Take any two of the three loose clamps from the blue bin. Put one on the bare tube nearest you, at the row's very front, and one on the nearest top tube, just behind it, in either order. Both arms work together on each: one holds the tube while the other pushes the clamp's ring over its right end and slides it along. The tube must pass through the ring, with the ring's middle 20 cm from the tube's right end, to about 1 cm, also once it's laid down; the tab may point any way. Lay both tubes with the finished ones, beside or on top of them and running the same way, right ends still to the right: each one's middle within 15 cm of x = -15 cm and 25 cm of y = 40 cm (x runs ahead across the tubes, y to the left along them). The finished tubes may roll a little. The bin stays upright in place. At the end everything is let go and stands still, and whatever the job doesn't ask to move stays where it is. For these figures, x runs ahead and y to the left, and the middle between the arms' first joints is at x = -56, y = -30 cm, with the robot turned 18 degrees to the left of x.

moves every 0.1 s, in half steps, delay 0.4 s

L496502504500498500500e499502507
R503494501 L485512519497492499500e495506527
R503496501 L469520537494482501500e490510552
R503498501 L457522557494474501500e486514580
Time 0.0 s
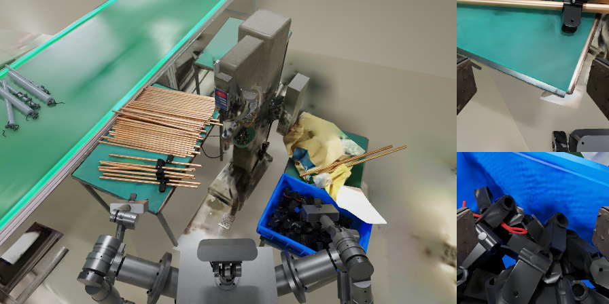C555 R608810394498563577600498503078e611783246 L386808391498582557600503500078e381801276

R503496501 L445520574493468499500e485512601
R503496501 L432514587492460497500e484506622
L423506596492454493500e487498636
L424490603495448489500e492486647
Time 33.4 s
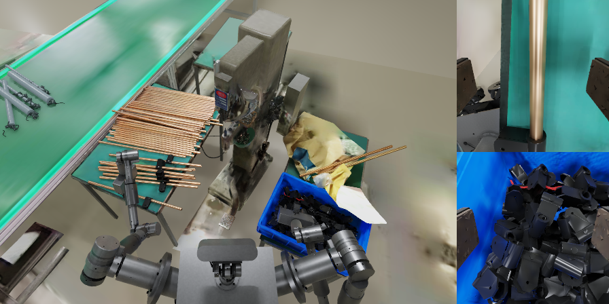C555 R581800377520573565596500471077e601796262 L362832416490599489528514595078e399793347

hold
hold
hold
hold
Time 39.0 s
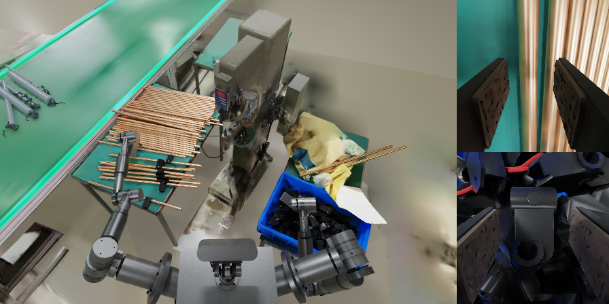C555 R592823391529589535576501435044e588804290 L359838495501591542517458589029e380764374

R499516498 L500510504500500500495
R499514498498502501495e513500498 L500508504502500499495
R499512498498502501495e513502500 L500504504502500499495
R500506500 L500504504
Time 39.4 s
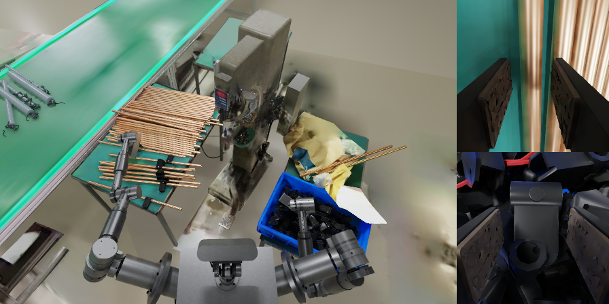C555 R591826391529589536576501436042e590804289 L359841496502591542518458589025e379761376

R500504500 L500502504
R500502500500500500462 L501500502500500500482
R500500500500500500462 L500500500500500500482
R500500500500500500473 L500500500500500500486
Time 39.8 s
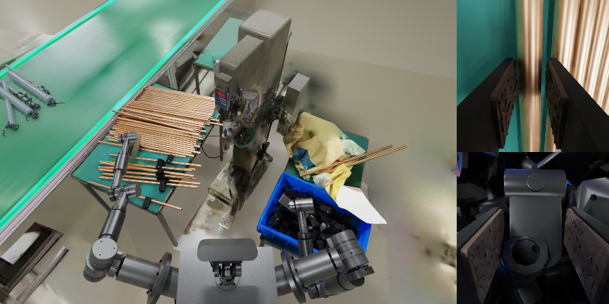C555 R591829391529589534576500435038e591804288 L359842497502590543518458589019e378759377

R500500500500500500470 L501500502500500500486
R500500500500500500470 L500500500500500500486
R500500500500500500470
R500498500 L502498499
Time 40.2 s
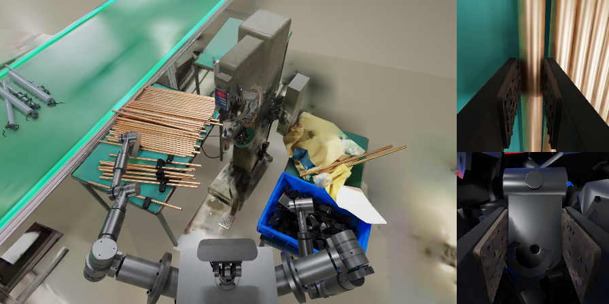C555 R591829392529589535576501435031e591804288 L359842498502590543518458589015e378758378

R500494500 L500492500
R500490500 L498486496
R500484500 L497480495
R500482500 L499478494
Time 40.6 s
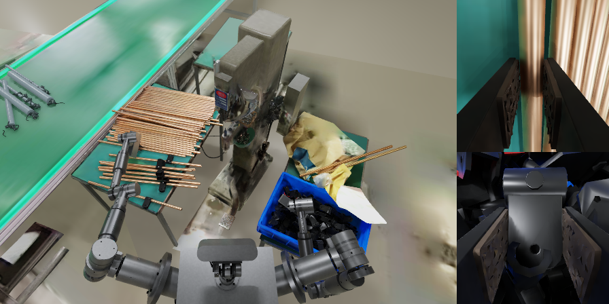C555 R591829391529589535576501435031e591804288 L358842498502590543518458589015e378758377

R500482500 L499476494
R500482500 L499476494
R499480503 L499476494
R498480501504496500490 L498478492
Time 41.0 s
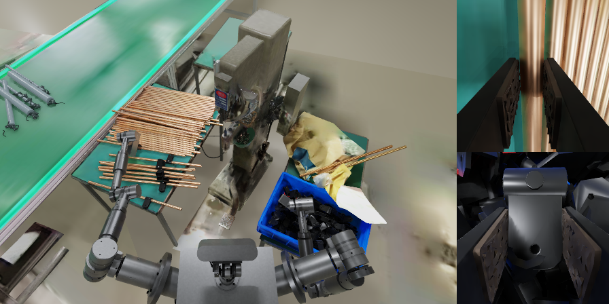C555 R591828391529589534576500435031e591804289 L358839497501590543517458589015e379760376

R498482501509492500490 L497478490
R497484499511490499490 L496478488
R495482498513486498490 L496478487
R493484499514484497490 L496478488
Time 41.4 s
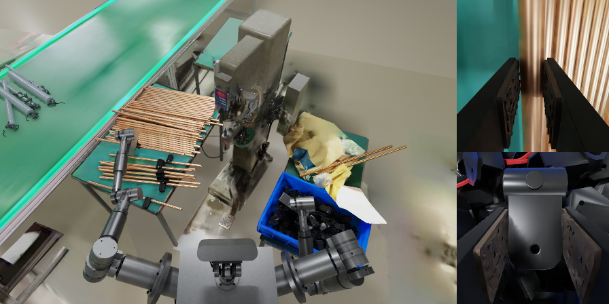C555 R591824391529589535576501435031e591804291 L357833496501590543517457589015e380763375

R495484498514486497490 L496480488
R495484498514486497490 L496478488
R495484498514484497490 L496478488
R494484496514484497490 L496478487
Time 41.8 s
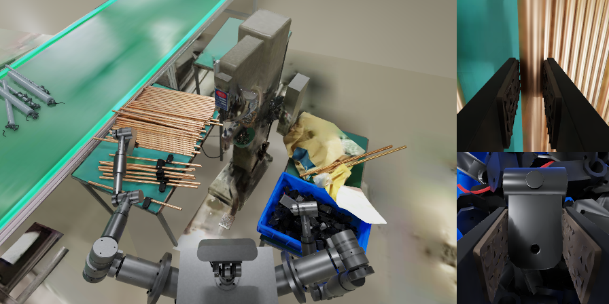C555 R589819391526585545582506443031e595803285 L357828493501590543517458589015e380766373

R496484496514486497490 L497480486
R495484498514486497490 L496482484
R495484498514484497490 L496484482
R495484498515484499490 L495486480
